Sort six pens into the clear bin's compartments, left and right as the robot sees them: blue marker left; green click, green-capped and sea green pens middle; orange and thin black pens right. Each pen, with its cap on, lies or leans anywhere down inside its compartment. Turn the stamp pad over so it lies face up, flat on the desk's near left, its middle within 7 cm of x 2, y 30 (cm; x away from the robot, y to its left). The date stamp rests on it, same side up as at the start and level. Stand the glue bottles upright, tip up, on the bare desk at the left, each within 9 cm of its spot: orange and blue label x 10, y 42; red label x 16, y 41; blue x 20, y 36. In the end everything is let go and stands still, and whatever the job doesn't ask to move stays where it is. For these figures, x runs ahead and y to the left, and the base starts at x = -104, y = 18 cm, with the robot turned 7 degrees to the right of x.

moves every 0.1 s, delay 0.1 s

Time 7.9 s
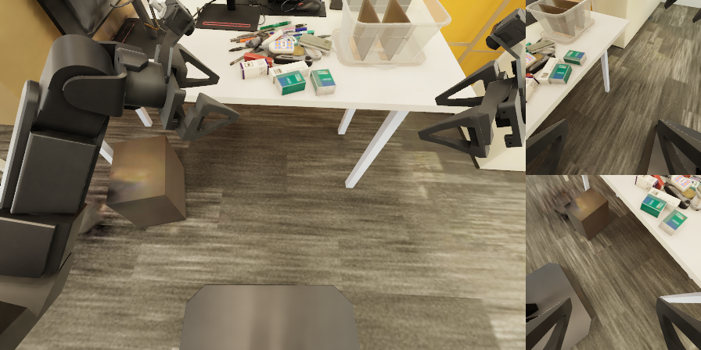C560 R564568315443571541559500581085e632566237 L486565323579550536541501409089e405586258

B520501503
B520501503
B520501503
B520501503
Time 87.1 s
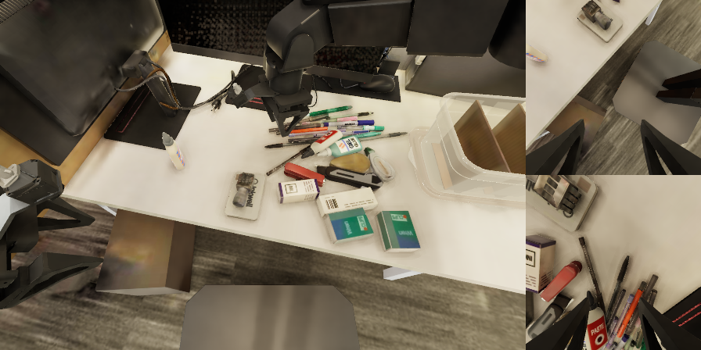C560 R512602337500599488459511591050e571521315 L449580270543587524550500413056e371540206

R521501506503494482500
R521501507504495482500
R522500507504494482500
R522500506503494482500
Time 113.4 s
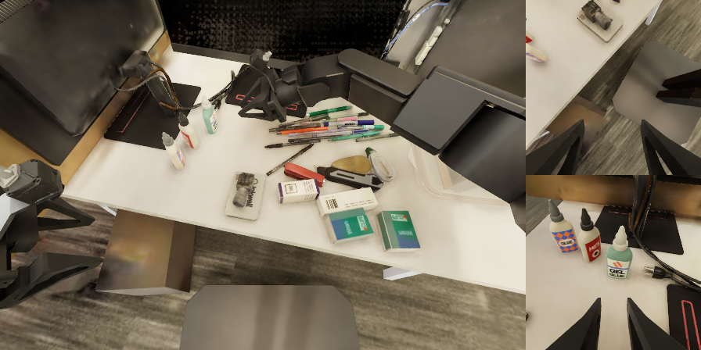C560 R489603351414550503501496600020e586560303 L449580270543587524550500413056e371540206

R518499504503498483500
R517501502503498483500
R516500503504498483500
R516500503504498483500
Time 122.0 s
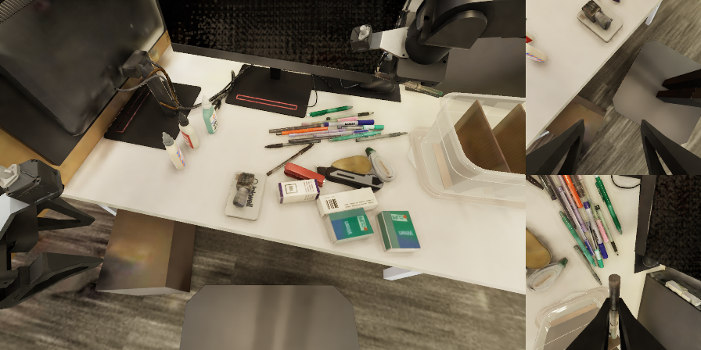C560 R566578344512590541522457587008e625511286 L449580270543587524550500413056e371540206

R530496495501500504492
R534497496501501504492
R535496498501502504492
R536496499501502504492
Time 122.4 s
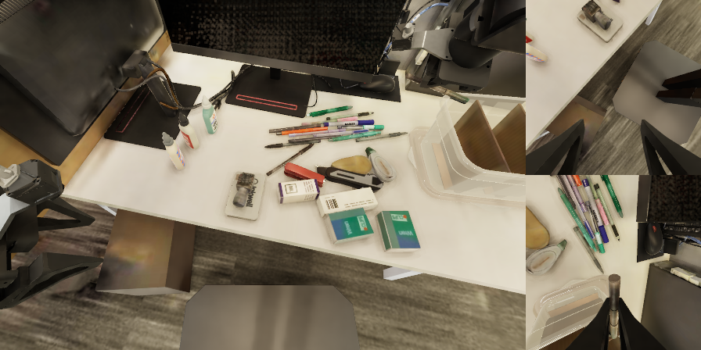C560 R578576340505591542524459588008e634511273 L449580270543587524550500413056e371540206

R536496501502503504492
R539496501502503503492
R539497500501501504492
R538496501501503504492
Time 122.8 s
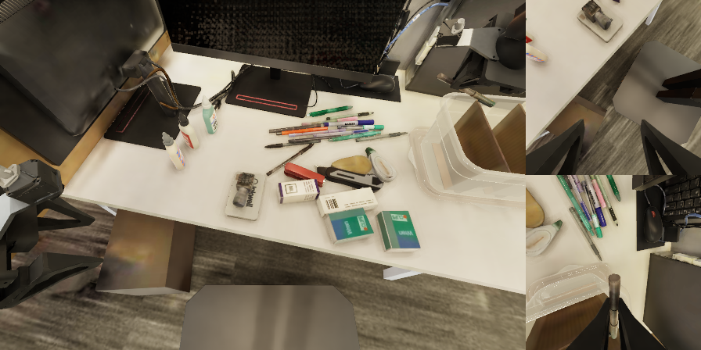C560 R591575339498590542526459588008e640511262 L449580270543587524550500413056e371540206

R541496502501504503492
R539496501502502504492
R539496501502503504492
R541497500501503503492
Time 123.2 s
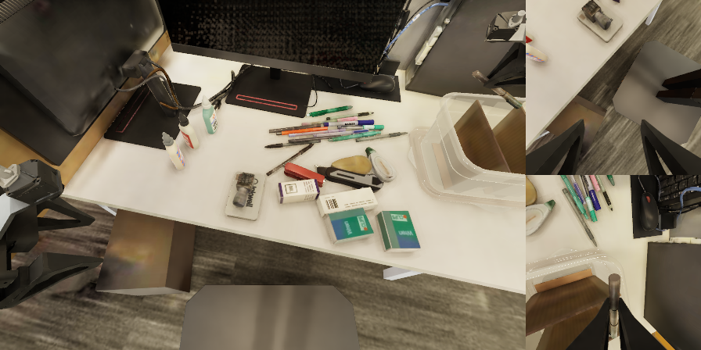C560 R604574337492590544530460587008e644511253 L449580270543587524550500413056e371540206

R541496500501503503492
R539496501501504504492
R539497500501504505492
R538499500501503505492
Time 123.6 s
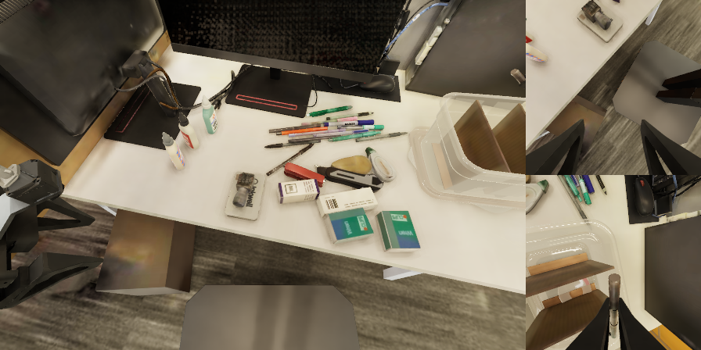C560 R617572336485589544532462587008e646511246 L449580270543587524550500413056e371540206

R535502500502503509492
R532505500502503514492
R529511499500503516492
R528516498499504516492
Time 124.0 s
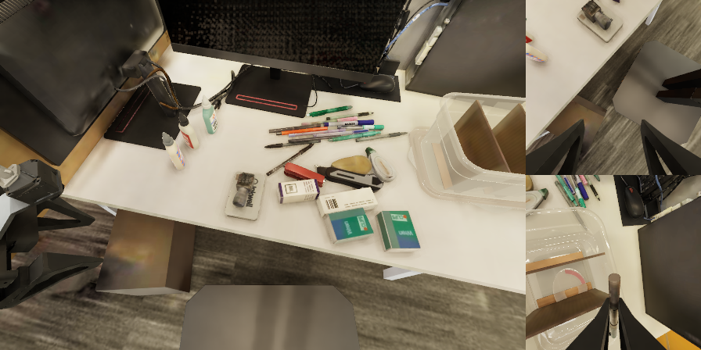C560 R625571337467581548539465585008e647512243 L449580270543587524550500413056e371540206

R527521497499504516492e501511504
R526523497500504516492e500512507
R523527497499504512492
R519528498498502508492
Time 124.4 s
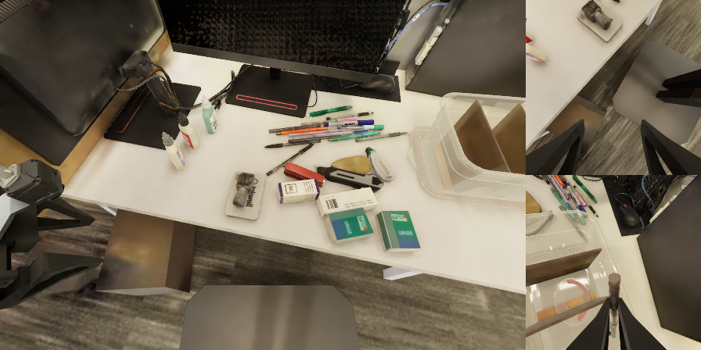C560 R633575336450569552548473583008e647515245 L449580270543587524550500413056e371540206

R512538498497501506492
R509546498496501505492
R506536496496500502492
R505525497496501499492
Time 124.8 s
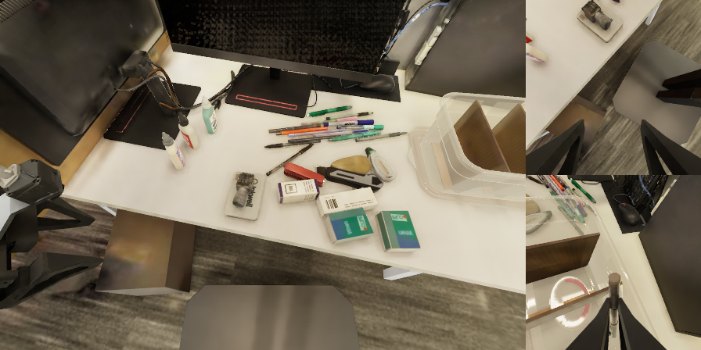C560 R636585336444565552550477583008e646517248 L449580270543587524550500413056e371540206

R503517498
R501519497
R500521497497500499492
R500518497497500499514
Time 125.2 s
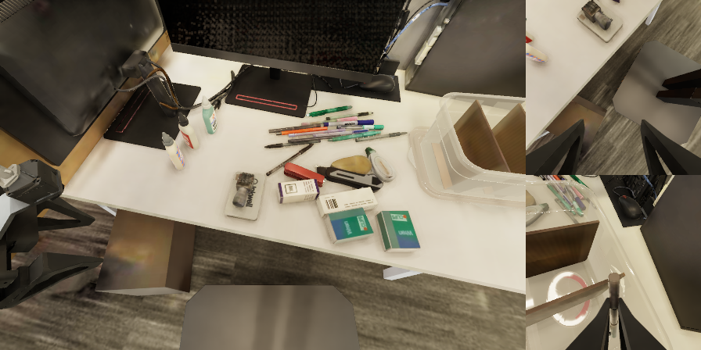C560 R637589336445565552551477583008e646519250 L449580270543587524550500413056e371540206

R500514497497499499510
R500510498498499499508
R500510498
R499510498
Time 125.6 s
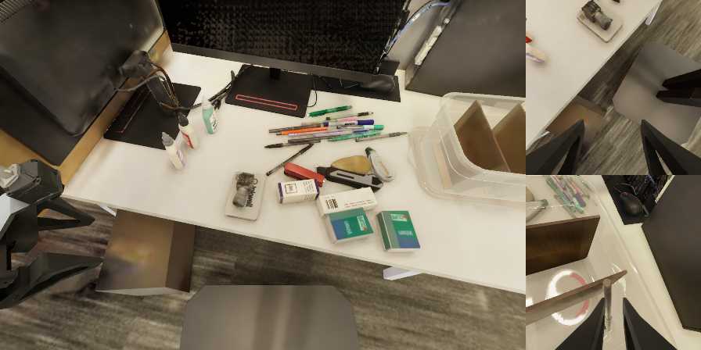C560 R637590336444565552551477583017e646519251 L449580270543587524550500413056e371540206

R499510498
R502497495
R506482493
R506473497
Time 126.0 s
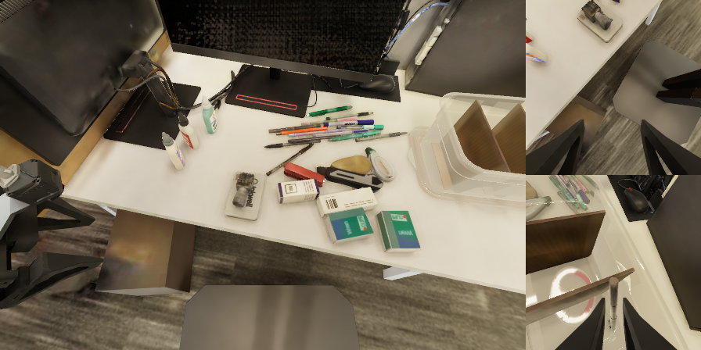C560 R637592334444567549550480584017e646519251 L449580270543587524550500413056e371540206

R506468502503501500500
R500479503
R498488504503500501500
R499493502
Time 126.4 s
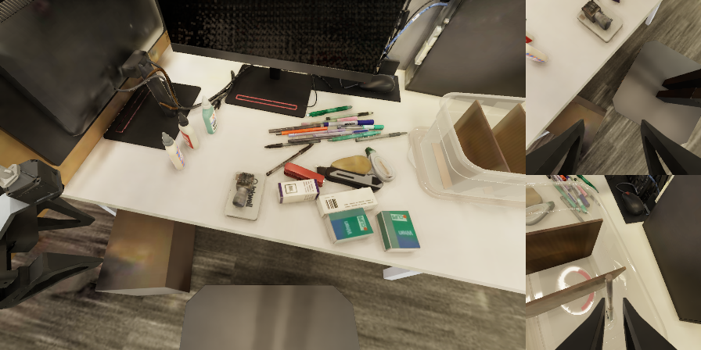C560 R639585333445568549550480584017e646517248 L449580270543587524550500413056e371540206

R499494501
R499494501
R499494501
R500494501
R500496501
R500498501
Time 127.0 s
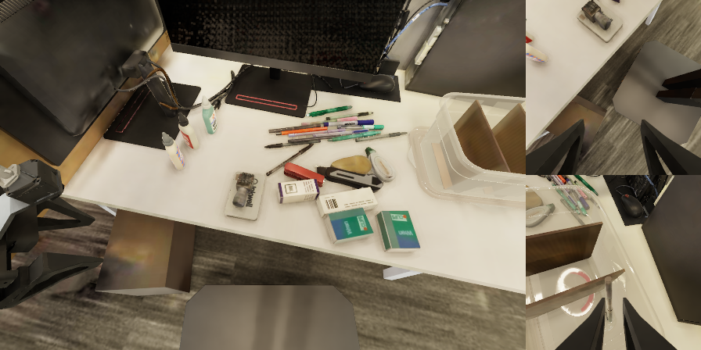C560 R638584333445567550550479584017e647517248 L449580270543587524550500413056e371540206

hold
hold
R485500502499499497500
R470500503498497494500
R458499502498494494500
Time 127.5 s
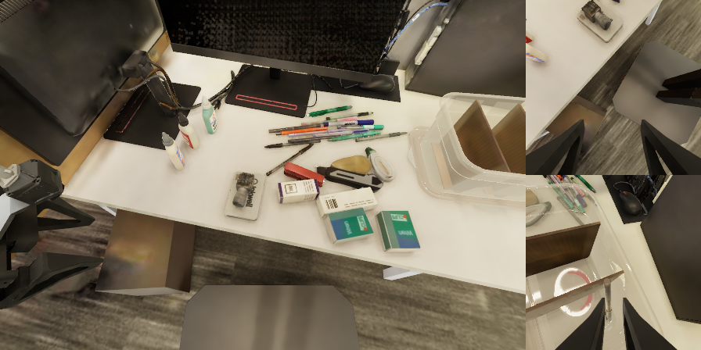C560 R634584334449571548549478584017e647516247 L449580270543587524550500413056e371540206

R470499502499495497500
R472500501499495497500
R470502503498497494500
R456500503498494495500
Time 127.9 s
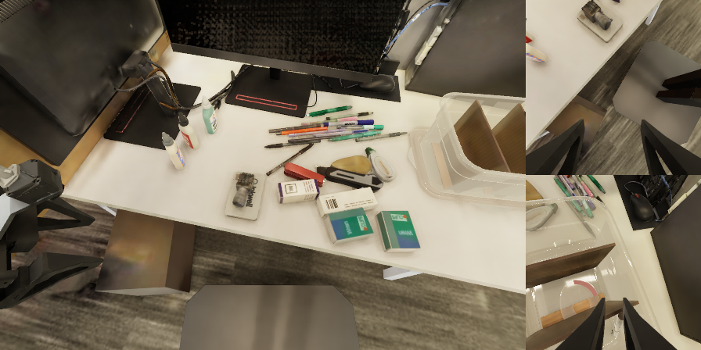C560 R624584335453575546545476586017e647516247 L449580270543587524550500413056e371540206

R468502501498494497500
R467502503498494496500
R466503504497496494500
R455503503497493494500
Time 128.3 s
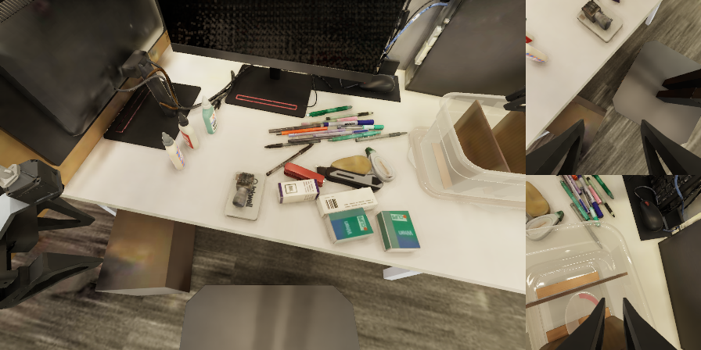C560 R615583337456579542541476588017e646516249 L449580270543587524550500413056e371540206

R467504501498494496500
R468504500498495497500e496506513
R468504502497496494500
R456505502497494494500
